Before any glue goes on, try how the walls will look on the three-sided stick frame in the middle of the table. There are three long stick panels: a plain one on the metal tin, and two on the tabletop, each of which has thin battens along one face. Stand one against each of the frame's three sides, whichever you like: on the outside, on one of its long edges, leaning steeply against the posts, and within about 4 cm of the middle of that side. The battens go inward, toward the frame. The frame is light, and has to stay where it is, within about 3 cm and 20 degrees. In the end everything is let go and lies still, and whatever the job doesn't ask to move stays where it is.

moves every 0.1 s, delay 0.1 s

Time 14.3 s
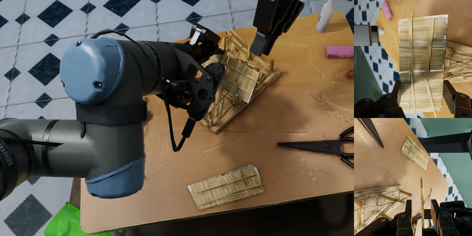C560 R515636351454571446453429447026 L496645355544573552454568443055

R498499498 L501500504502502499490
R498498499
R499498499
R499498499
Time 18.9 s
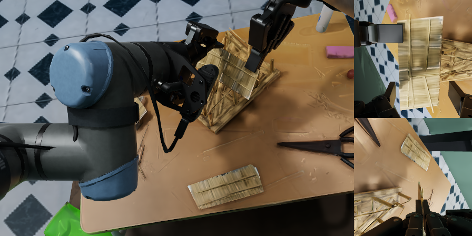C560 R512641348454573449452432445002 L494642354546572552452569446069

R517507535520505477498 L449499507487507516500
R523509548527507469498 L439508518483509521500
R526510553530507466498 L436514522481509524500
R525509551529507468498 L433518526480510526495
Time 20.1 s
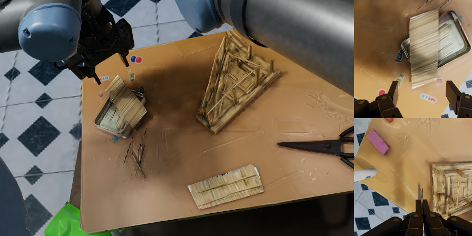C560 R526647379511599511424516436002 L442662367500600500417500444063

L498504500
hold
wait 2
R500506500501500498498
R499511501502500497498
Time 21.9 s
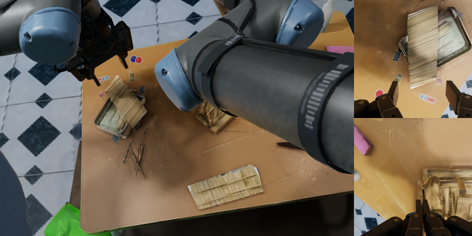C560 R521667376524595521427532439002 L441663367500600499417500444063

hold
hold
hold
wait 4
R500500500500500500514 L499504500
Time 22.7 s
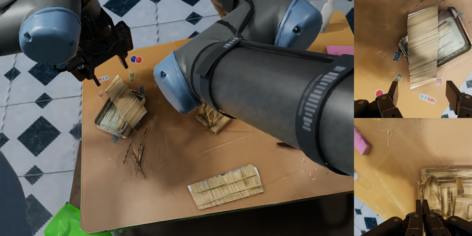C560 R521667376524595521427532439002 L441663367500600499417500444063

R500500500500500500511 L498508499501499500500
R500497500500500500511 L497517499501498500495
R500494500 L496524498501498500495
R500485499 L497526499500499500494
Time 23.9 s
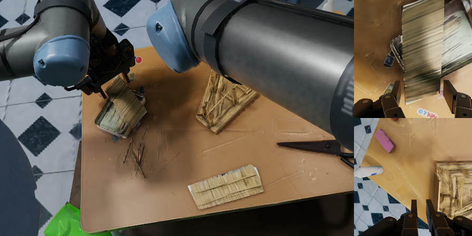C560 R523649378524595521427532439013 L439675367500600500418501442056

R501498500
R501498500
R501498500
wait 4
R498498499501496500500 L500500500500499500482
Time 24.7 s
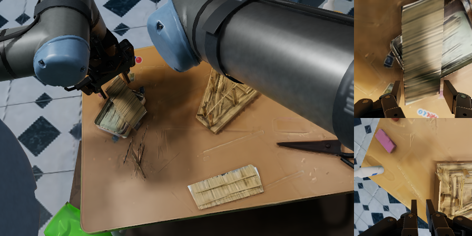C560 R523648378524595521427532439013 L440675367500600500418500442056

R496497498502492500500 L500500500500499500482
R491493494505482501500 L500494500500500500482
R487490491508475502500 L500488500500500500493
R483485488511465503500 L503476498497495501493
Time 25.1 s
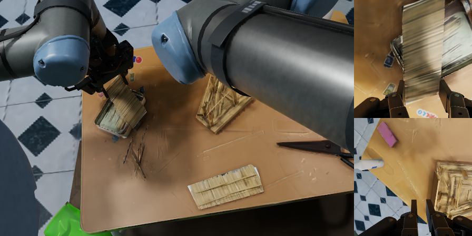C560 R522647377519594528436534431013 L440675366500600500419500442045

R481483487512461504500 L506468497495489501493
R479483485513457504506 L513467491489478502490
R479483484513458504506 L517471487485470502490
R479483484514457504508 L521476485481463502490
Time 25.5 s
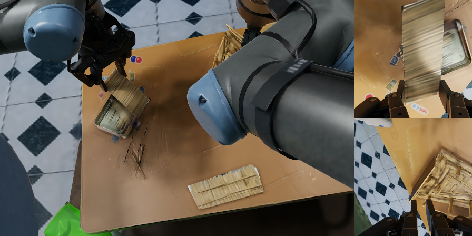C560 R515641371495589546474543414016 L442665364500600490431493428045

R480482484514457504500 L523481484479460502490
R479482484514456503500 L525483483478458502490
R480482484513457503500 L525483482477458503490
R480484485512459503500 L525483482478458503490
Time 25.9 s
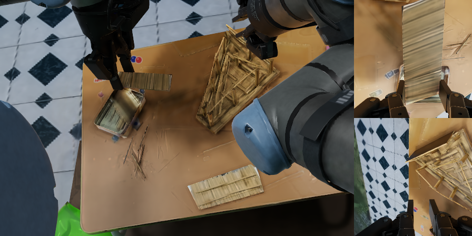C560 R508634365463579549519558421022 L451657358510593466474469408045

R480486485512461504500 L524483483478459503490
R478497491510469503505 L524483483479459502490
R476504497508476502500 L524483484479459502490
R476514505504487501500 L522484485480462502490
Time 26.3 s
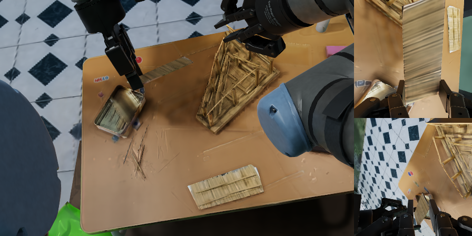C560 R500630360439571537547569445024 L460651352531582451522444420045

R478518509502493501500 L521484486481465502490
R484517509 L514488490487475501490
R488512506 L510491494491483501490
R494506502 L504495498497493501490
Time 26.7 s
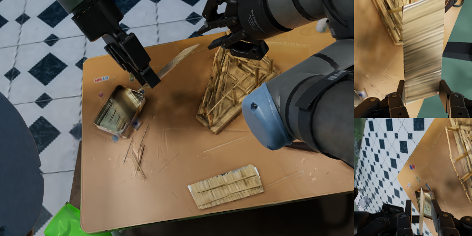C560 R493636362435569533551571452027 L467646347550572451549430448045

R497503501 L502497499499497501490
hold
hold
hold
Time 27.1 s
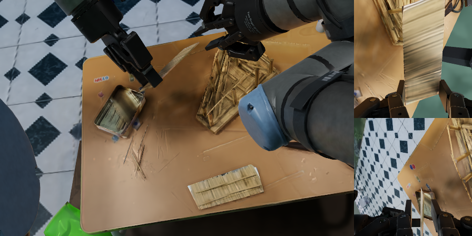C560 R492637363435569533551571452027 L468646347551571452552430452045

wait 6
R498502501
R496505502
R491510504
R488513506
R489511506
R492508504
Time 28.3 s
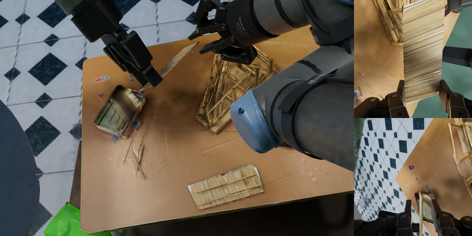C560 R489641364435569533551571452027 L468646347551571452552430452045

R497503502500500500474
R498501501500500500474
R500499500500500500475
R500500500500500500490
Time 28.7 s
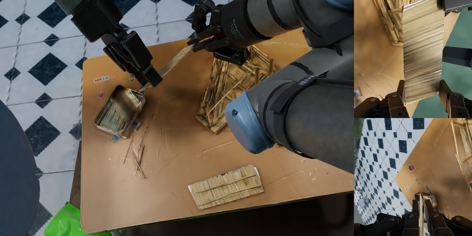C560 R487642365435569533551571452006 L468645347551571452552430452045

hold
hold
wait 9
L500500500500500500514
L500500500500500500514
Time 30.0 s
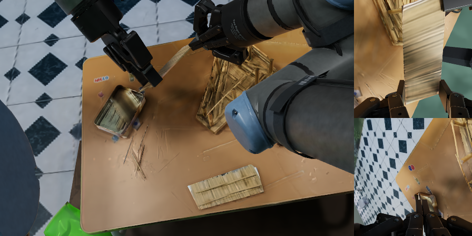C560 R487642365435569533551571452002 L468645347551571452552430452045

L500500500500500500514
L500500500500500500505
hold
hold
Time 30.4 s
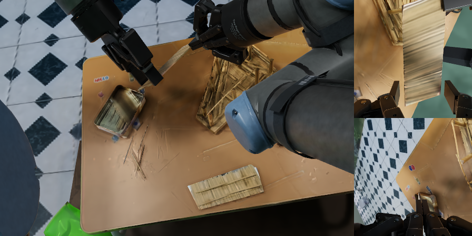C560 R487642365435569533551571452002 L468645347551571452552430452059

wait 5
L498497502
L495493505
R507501499497500497499 L491488504502502501500
R514502498494501494499 L489486501504504502500
R530504496488502488499 L491486485511509505500
R541506494483503484499 L493486472516513508500
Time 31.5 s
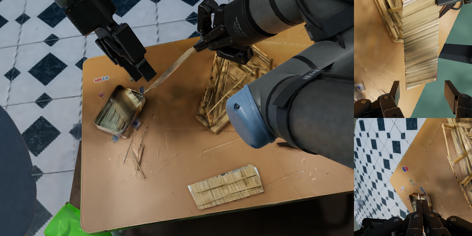C560 R491643364440574529555565448002 L465641347548574452552432448059

R557509491476503477499 L499492451523518512506
R566510490472504474499 L502497442526520513506
R563509490473503475499 L506499433529522514508
R555508492476503478499 L505499433529523514500
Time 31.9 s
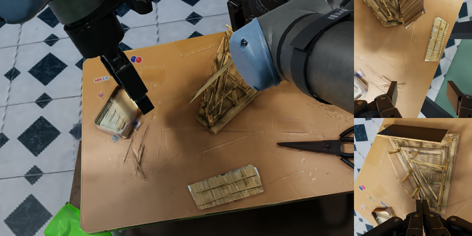C560 R511647361466594506567528431002 L465639329526591468546459421065

R537507494484502485499 L505499439525521513505
R527505497489502489499 L504500448522518512500
R512503498495501496499 L503500465515512508500
R505501500 L502499475511508506500
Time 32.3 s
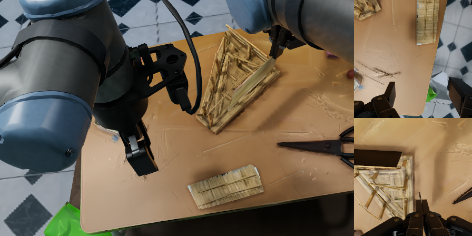C560 R525649359485598487568501426002 L468639308504600493528493404070

L501499490504504502500
L501500496
hold
hold
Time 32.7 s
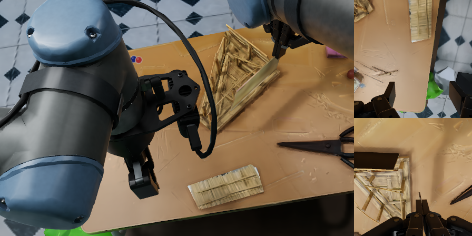C560 R525649359485598486567500426002 L468639304500600499522499403070

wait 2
R500506501498500497499
R500512501495500495499
R500526502488500489499
R499535502483500486499
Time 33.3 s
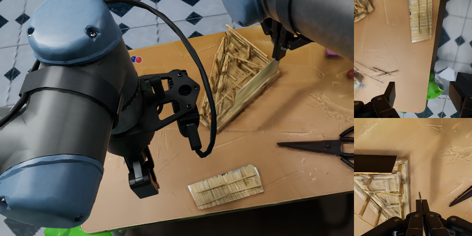C560 R526652360490598482567493426002 L468639304500600499522499403070

R498538503484500486499
R498534502488500489499
R497523503494499494499
R495516505497499498499
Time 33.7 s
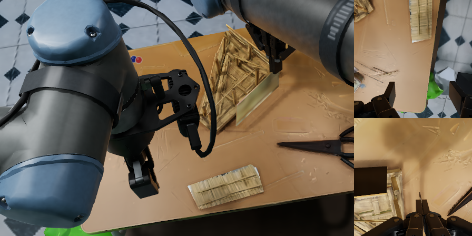C560 R525665361505594466564470429002 L468639304500600499522499403070

R493507508
R491505510
R492503508
R494504505
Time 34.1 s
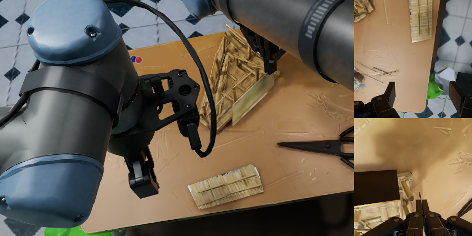C560 R523668364506593464564469430002 L468639304500600499522499403070

R496503502
R498503501
R498501500
R499501500
